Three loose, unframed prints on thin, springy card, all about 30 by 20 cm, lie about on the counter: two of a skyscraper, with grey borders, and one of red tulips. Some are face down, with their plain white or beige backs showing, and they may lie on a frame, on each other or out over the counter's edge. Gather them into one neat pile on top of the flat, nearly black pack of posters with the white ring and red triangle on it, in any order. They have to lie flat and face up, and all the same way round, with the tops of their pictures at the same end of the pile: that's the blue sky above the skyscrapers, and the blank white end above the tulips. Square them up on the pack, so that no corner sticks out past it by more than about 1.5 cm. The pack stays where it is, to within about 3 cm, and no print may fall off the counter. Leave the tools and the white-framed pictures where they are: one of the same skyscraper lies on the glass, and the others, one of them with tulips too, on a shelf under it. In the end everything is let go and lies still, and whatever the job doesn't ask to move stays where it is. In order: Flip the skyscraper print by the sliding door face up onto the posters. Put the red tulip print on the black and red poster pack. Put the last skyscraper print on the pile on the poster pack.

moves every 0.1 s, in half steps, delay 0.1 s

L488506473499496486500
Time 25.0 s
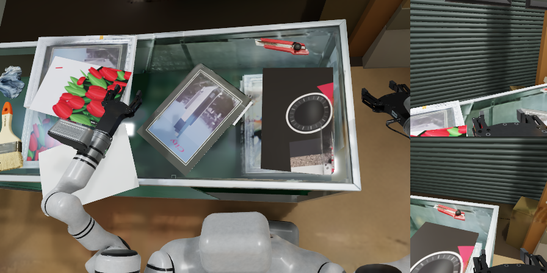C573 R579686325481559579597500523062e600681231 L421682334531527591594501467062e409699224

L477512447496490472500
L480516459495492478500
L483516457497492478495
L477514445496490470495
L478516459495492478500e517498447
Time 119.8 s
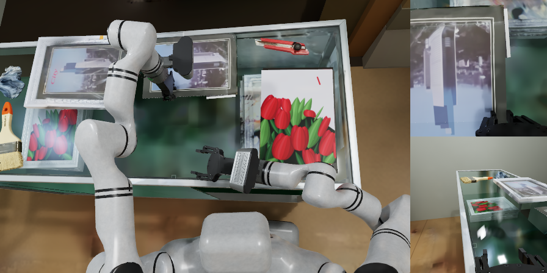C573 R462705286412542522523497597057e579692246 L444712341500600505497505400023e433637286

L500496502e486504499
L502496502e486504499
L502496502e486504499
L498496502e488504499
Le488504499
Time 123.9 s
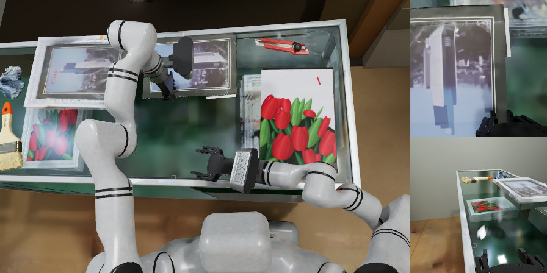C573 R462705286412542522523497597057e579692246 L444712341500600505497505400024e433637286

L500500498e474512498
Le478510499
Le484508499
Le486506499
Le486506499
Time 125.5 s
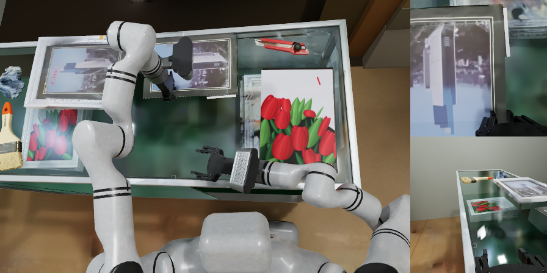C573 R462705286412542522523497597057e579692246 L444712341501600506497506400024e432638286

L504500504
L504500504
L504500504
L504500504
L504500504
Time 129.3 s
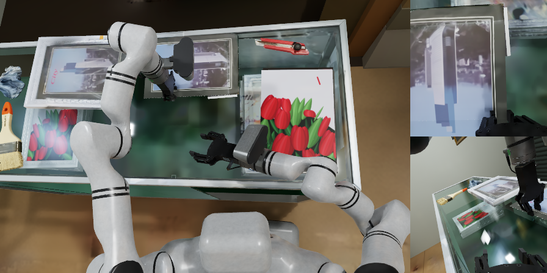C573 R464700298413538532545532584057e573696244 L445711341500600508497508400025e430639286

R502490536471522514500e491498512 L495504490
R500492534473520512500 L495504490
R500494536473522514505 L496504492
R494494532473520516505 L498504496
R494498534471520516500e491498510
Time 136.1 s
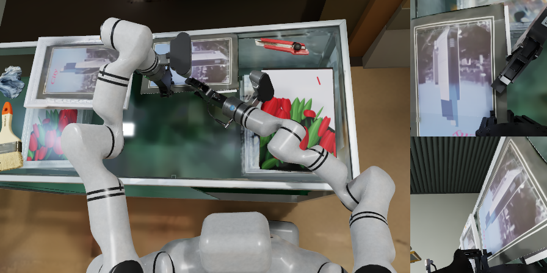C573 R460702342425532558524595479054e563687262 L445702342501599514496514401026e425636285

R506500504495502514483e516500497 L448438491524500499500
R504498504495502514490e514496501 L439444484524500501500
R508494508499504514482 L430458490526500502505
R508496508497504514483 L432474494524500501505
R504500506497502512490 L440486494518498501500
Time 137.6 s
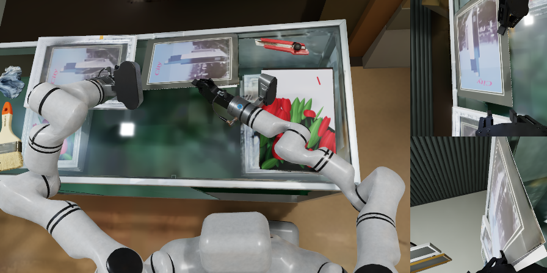C573 R461699344421516559500597474001e568686261 L421685342503584553496554416036e390643265

R504496506496500504499 L496500496
R504492506494502500499e496502500 L496500496
R504494506e494508496 L496500496
R504500502 L496500496
hold
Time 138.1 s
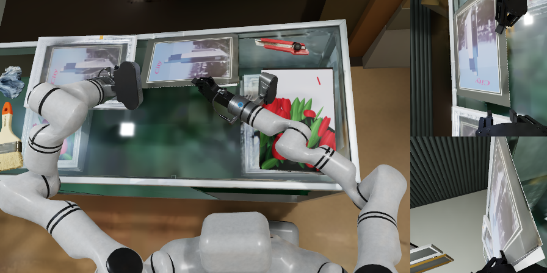C573 R461698345421516559499596472002e568685262 L421685342503585553496553415036e390642265

hold
hold
hold
hold
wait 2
R510482505502504500499 L522504505512504499500
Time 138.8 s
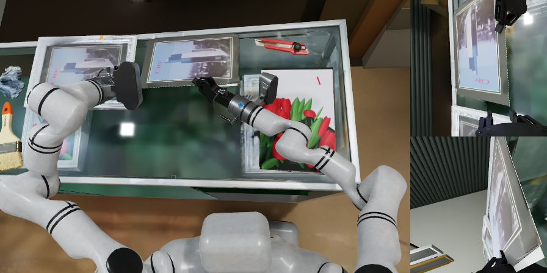C573 R461698345421516559499596472002e567686261 L421685342503585553496553415036e389643264

R518464507504510500499 L544508509526508496500
R525468524508520500499 L556516507530510494500
R528484538512528501499 L556518505530510494500
R522500535510530501499 L558518505533512492500
R516494531510528501499 L558518505531512492500
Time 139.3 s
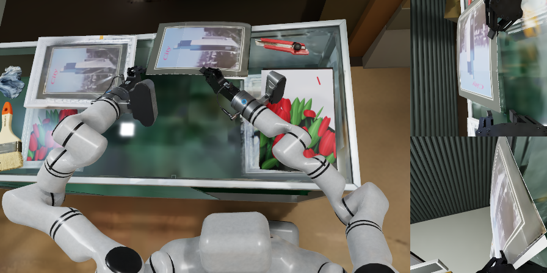C573 R468693351430514571497597478002e561694254 L430685344508571570493570429036e387652259

R505492516506516502499e461514480 L558520503531510492500
R494494500 L560516506531510492500
R494494498 L562516504531512492500
R494496496 L560516506531512490500
R494494496 L554516503527510490495
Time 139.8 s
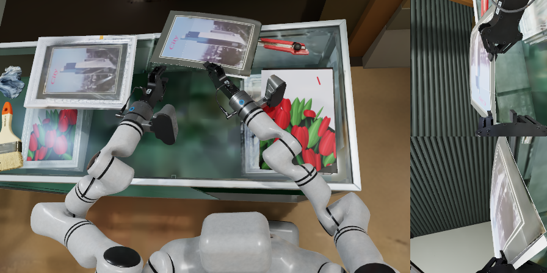C573 R471693355440511580494598482002e552699248 L444688347519547586491588454036e388673249

R494494498 L544514503523506491495
R496494498 L538508502518506493500
R496496498 L522508501508502494500
L516508503508502496500e538540472
L518506503510502497500e544544467
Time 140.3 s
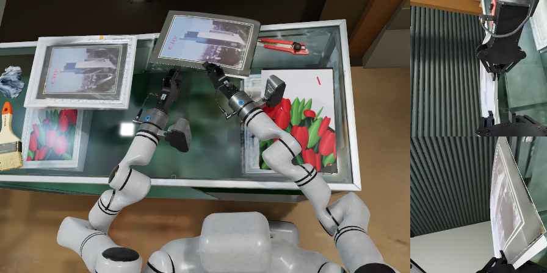C573 R470693355440510579493598483002e552699248 L454689348527528592492596473032e397689237

L516510501506502492500
L516506501506502494500
L514506503508502498500e542532472
L516506503508502496500e550534471
L516508501506502492500
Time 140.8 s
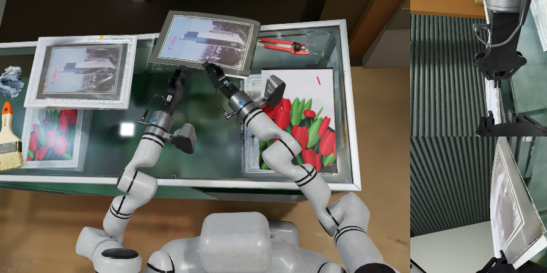C573 R470693355440510579493598483002e551699248 L458690349529520594492598482032e405696231

L510506501
L502504500e514508495
Le512506497
hold
hold
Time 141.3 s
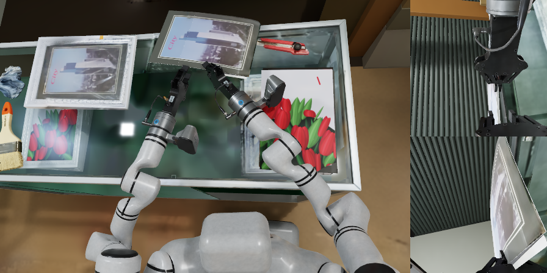C573 R470693355440510579493598483002e551699248 L459690349530517594494599484032e409699228

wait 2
L505506514498500498493
L510508527498500500493
L512502529500500500495e531510522
L509498517e529512510
L509502513500500496493
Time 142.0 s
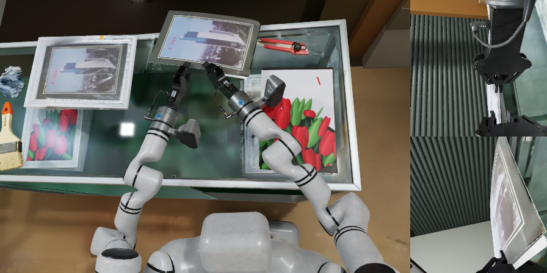C573 R470693355440510579493598483002e551699248 L460692353530518594493598484026e412700231

L507502514500500498493
L505500516502500500495
L505498516
L505500516
L505498514e519504511
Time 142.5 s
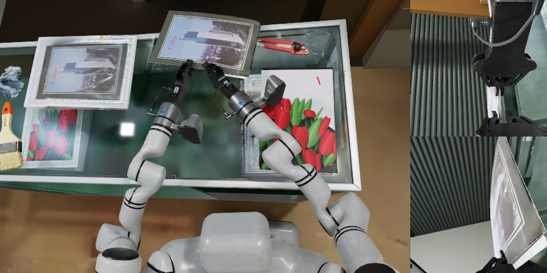C573 R470693355440510579493598483002e551699248 L462693356530517594495598483019e415701234

L505498510e520506507
L506500504498500498481
L504500502500500500481
L502496502500500500491
hold
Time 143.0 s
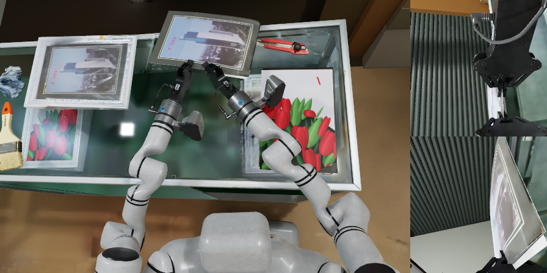C573 R470693355440510579494598483002e551699248 L462693358530518594495598483002e417701235

hold
hold
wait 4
R500500500500500500527
R500500500500500500527
R500502500500500500520
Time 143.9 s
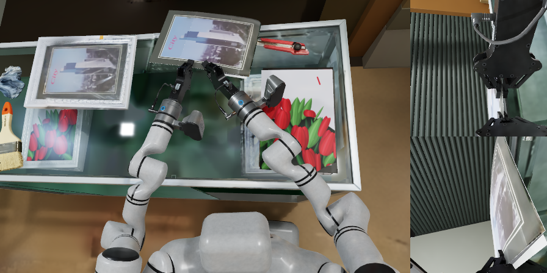C573 R470692355440510579493598483015e552699248 L462693358530518594495598483002e418701235

hold
hold
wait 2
R510498473
R517494443
R517494453
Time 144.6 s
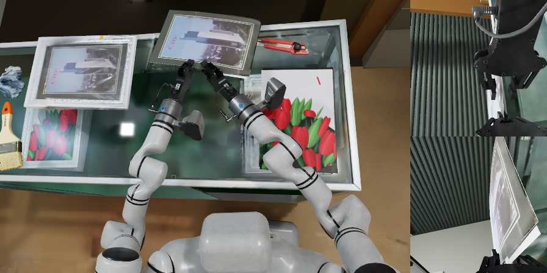C573 R470692353439510579493598483027e552699247 L462693358530518594495598483002e418701235

R534492464494500494500
R549486459491498489500
R555482459493498490500
R558486463491500489500
R564484466489500487500
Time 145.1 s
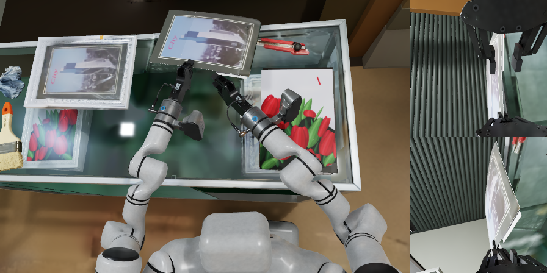C573 R479689339439518577499597476027e562700242 L462693358530518594495598483002e418701235

R568480468489498487500e578462529
R543486481494498492500e563466526
R551486487499500490500
R561486484495502490500
R573482484495504488500
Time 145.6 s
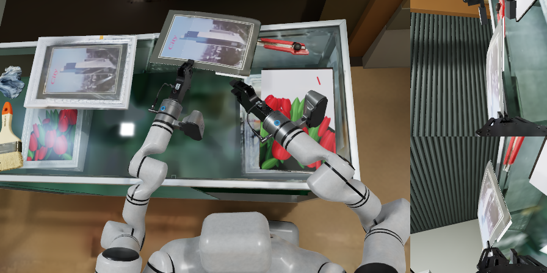C573 R493685333440529575506595468027e576694246 L462693358530518594495598483002e418701235

R547490489496502492500
R549492493498502494500
R562492494498504494500
R580490497499506490500
R554494497498504494500
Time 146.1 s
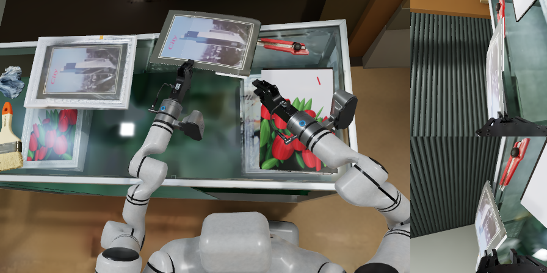C573 R507682330444535575511593465027e587687245 L462693358530518594495598483002e417701236

R556494499500504494500e525488481 L515498491500510500499
R564492496498504494500e532484474 L529494484500520502499
R578492497496508492500 L529492482500524504499
R552496495498506494500 L517494489500516504499
R554496497500504494500 L519496489500516504499
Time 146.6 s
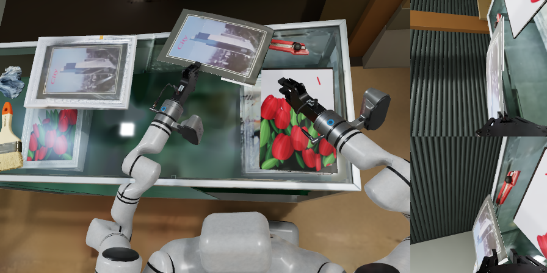C573 R521680329448538576514592463027e596682240 L468692355541518590493598483002e409698237

R564494494498504494500 L529496484500522502499
R582492499496508492500 L531492482500526504499
R554496497498506494500 L513494491500516504499
R554500497498506496500 L514492493502516504499e467462518
R562500494498506496500 L529496486500522504499e458446526
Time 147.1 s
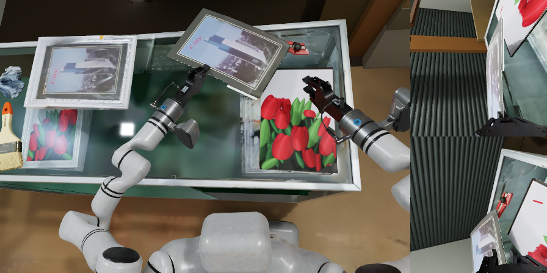C573 R536679328453542578516591461027e603676232 L475690351557519580489598485002e396686242

R580500497496508494500 L533492482498524502499
R548502497498506496500 L512492493502514504499
R550504497498506496500e503500480 L510492495502514502499
R560504494498506496500e504500472 L525496485500520502499
R574508496496510498500 L521486491502520504499
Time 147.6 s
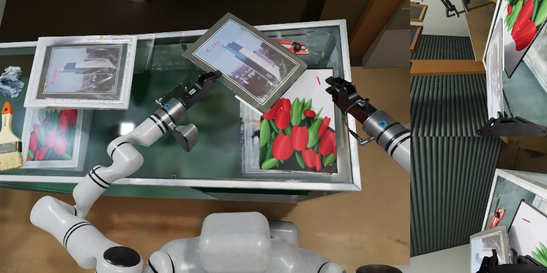C573 R551679327459545579518590459027e606673225 L484691345571521567485598485002e388669250

R572512494496510496500 L520478495504522504499e517316587
R574514494496510496500 L531484486504530502499e537344580
R573514492496510498500 L533474480512536507499e540388561
R573514492496510498500 L539462482514534505499
R575514492496510496500 L537484482506526502499
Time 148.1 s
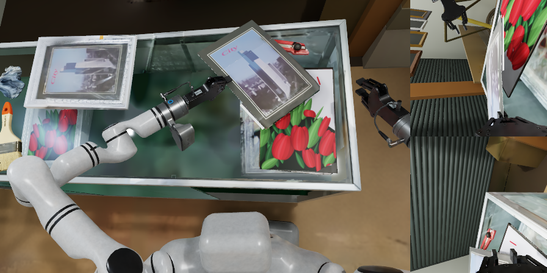C573 R569682326466548581517588455027e607673217 L491690340583522551481597487002e391640266

R572512494496510496500 L535494484504524502499
R542506497498506498500 L546496475502528502499
R512502499 L550500469502534502499e532512528
L554498463502536502499e534524530
L550510465502534502499
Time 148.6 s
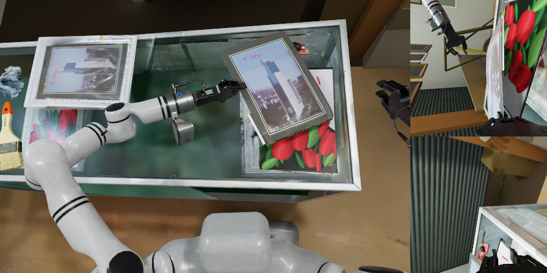C573 R579684325471550582516587453027e608672213 L502689333593524529477597493002e400637273

L548510467502532502499
L544504473502528500499
L535502478500522500499e533530518
L521502487500512500499e512528507
L515506491500508500499
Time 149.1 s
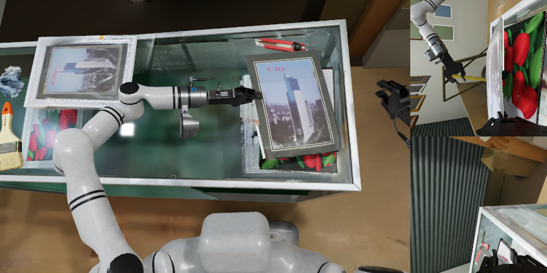C573 R579684325471550582516587453027e608672213 L511690326597525506475597499002e410642280

L513508491500510502499
L517502489500512500499
L515500491500510500499
L515504491500508500499
L514502493500508500499
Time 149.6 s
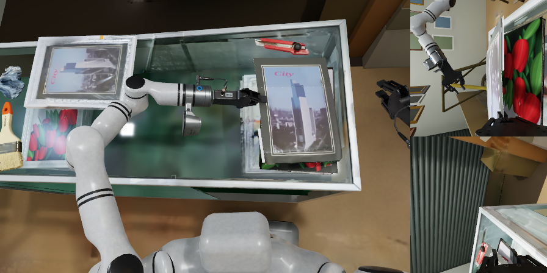C573 R579684325471550582516587453027e608672213 L514691323597525498475597501002e414645282

L515502491500508502499
L510500495
L506500498
hold
hold
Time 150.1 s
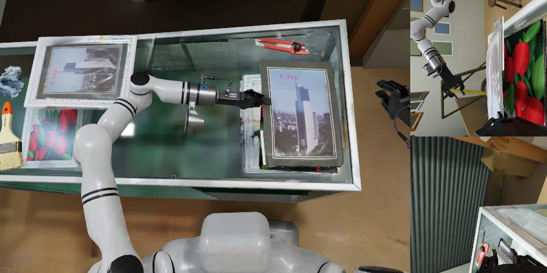C573 R579684325471550582516587453027e608672213 L516692322596526494474597502002e419647283

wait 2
L502514502500508500499
L504530506498516500499
L508534502498512500499
L510530493498506498499e560554498
L504518492498502502514
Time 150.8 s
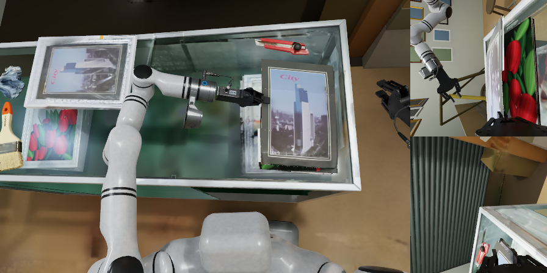C573 R579684325471550582516587453027e608672213 L516695323596526488474597503002e430655285

L498502498500500504509
L494494504502500504514
L492492506502500504508
L492506504501500516508
L492516504502498526500
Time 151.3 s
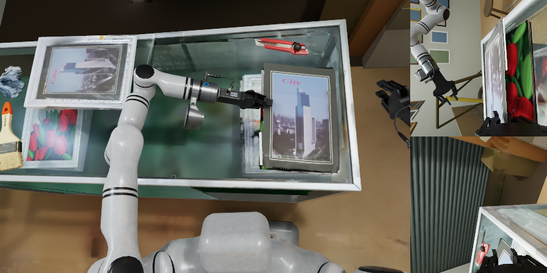C573 R579684325471550582516587453027e608672213 L516697322595528486472596502016e431655285

L490514505506498530505
L488512507506500530500
L490512507504500530506
L494514506504500530500
L472502504505500516500
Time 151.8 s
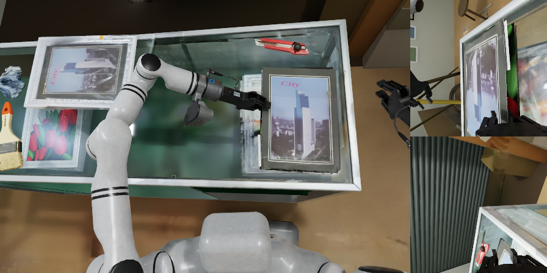C573 R579684325471550582516587453027e608672213 L514703322583555487445584503024e428640286

L453492507
L457496507
L461464508
L455428507
L469444510
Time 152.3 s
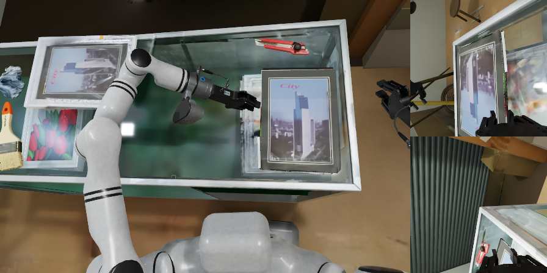C573 R579684325471550582516587453027e608672213 L505699322580559487441581504025e425635285

L489478509
hold
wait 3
R494508496496488496500 L478480505
R488514491492478492500 L453460507
R488514491492480494500 L449458511
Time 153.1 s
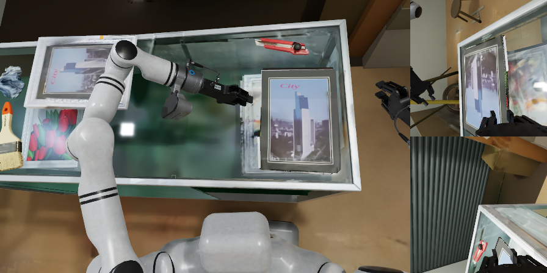C573 R579684324469551581520586453027e608671213 L501693323580558487442581505025e423631284

R485516491492478492494 L449460513
R485520491490474491494 L445456511e510516505
R486514493492476494500 L451462511
R485516491492474492500 L474484504e521524509
R479522489489468489500 L494500500e518518507
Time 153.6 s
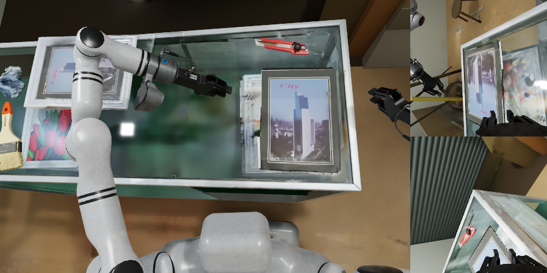C573 R576689322457560568539580454022e610666220 L488681326580559489442581505025e422631284

R479522487487466487493 Le516514505
R479518489489464487493 Le516514505
R479520489489464487493 Le516514505
R479520489489466487500 Le516514505
R479520489491466487495 Le516514505
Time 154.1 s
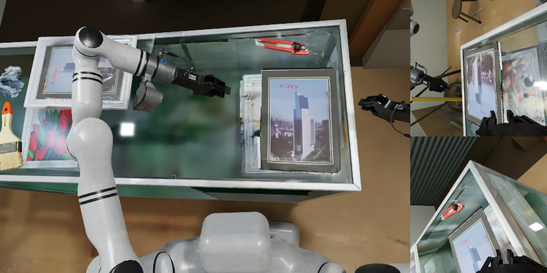C573 R571696318447572546561569462014e610659233 L488681326580559488441581505025e423632284

R479520489491464487500 Le516514505
R479520489489464487500 Le516514505
R479518489489466487500 Le516514505
R479518489489466487500 Le516514505
R479520489489466487500 Le516514505
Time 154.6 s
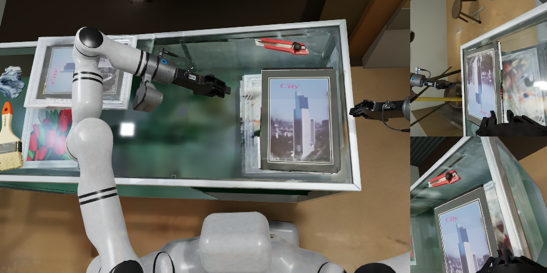C573 R567701315446580524577559477010e607654246 L488682326580559488442581505025e423632284

R479522491491470489495 Le516514505
R482522493492474492495 Le516514505
R488524495494484496493 Le516514505
R490524497496492498500 Le516514505
R494530498 Le516514505
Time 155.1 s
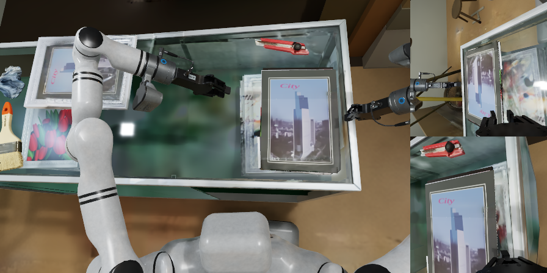C573 R564707312450586505586550494000e599650258 L487682326580559488442581505025e423632284

R494530500 Le516514505
R490520497 Le516514505
R486508497 Le516514505
R484502499 Le516514505
R482502499 Le516514505
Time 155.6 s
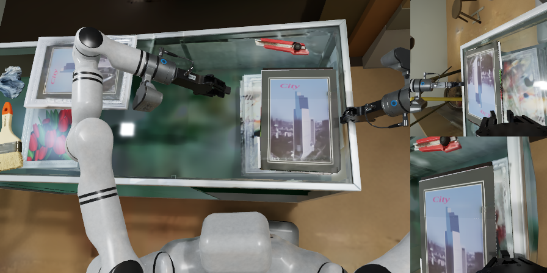C573 R562712313451587504587550494000e599653258 L487682326580559488442581505025e423632284

R486502499 Le516514505
R494502498 Le516514505
R506488498 Le516514505
R512474499 Le516514505
R510474501 Le516514505
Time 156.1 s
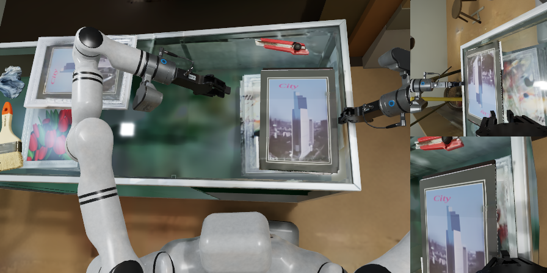C573 R562711312450587503587550494000e599652259 L487682326580559488442581505025e423632284

R504478500 Le516514505
R502480500 Le516514505
R500480500 Le516514505
R500482500 Le516514505
R500484500 Le516514505
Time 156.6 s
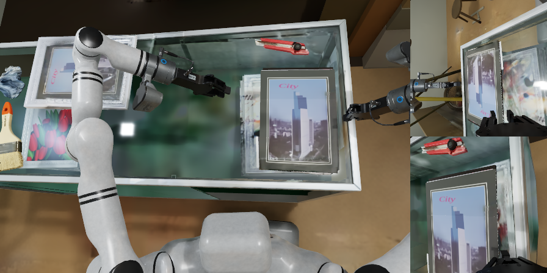C573 R563706312450587504587550494000e599649259 L487682326580559488442581505025e423632284

R500482500 Le516514505
R500484500 Le516514505
R500488500 Le516514505
R498494500 Le516514505
R498496500 Le516514505
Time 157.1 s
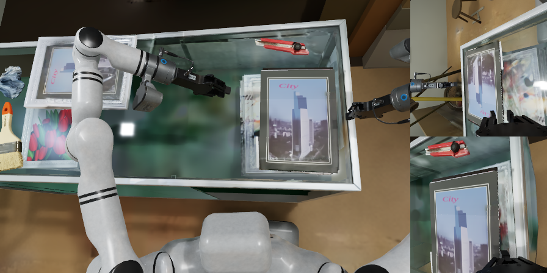C573 R564702312450587504587550494000e598647260 L487682326580559488442581505025e423632284

Le516514505
Le516514505
Le516514505
Le516514505
Le516514505
Le516514505
Le516514505
R514470499500500500519 Le516514505
R530440500500500500519 Le516514505
R538424502500502500533 Le516514505
R538424500500502500521 Le516514505
R522454501500500500512 Le516514505
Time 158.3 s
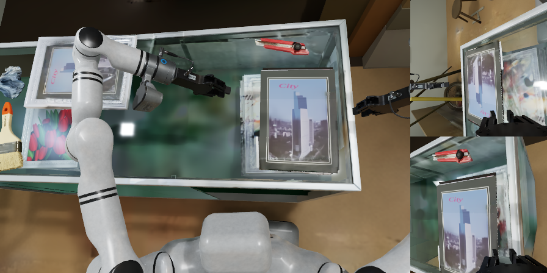C573 R569691312450586503586550494029e596638262 L487682326580559488442581505025e423632284

R506482502 Le516514505
Re504500496 Le516514505
Re508504494 Le516514505
Re508504494 Le516514505
Re506506494 Le516514505
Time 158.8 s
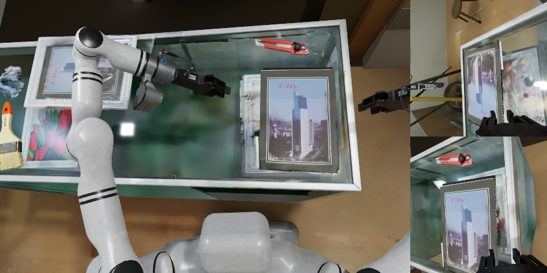C573 R571687312450586503586550494036e594632264 L487682326580559488442581505025e423632284

Re506506494 Le516514505
Re506506494 Le516514505
Re506506494 Le516514505
Re506506494 Le516514505
Re506506494 Le516514505
